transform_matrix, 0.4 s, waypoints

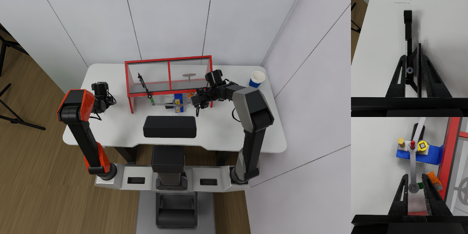R 338 -95 105, 19 67 -72, 80 31 51, 22. L 388 416 29, 65 41 -63, 27 -91 -31, 25. Camera -194 -37 892, 48 3 -87, 4 -100 -2
right matrix: -0.564 0.804 0.191 0.338 0.674 0.314 0.669 -0.095 0.478 0.505 -0.719 0.105; gripper: 0.022
left matrix: 0.706 0.272 0.654 0.388 -0.034 -0.909 0.415 0.416 0.707 -0.315 -0.633 0.029; gripper: 0.025

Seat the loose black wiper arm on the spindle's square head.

right matrix: -0.564 0.804 0.191 0.338 0.674 0.314 0.669 -0.095 0.477 0.506 -0.719 0.105; gripper: 0.023
left matrix: 0.458 0.016 0.889 0.355 -0.419 -0.878 0.232 0.332 0.784 -0.478 -0.396 0.110; gripper: 0.000
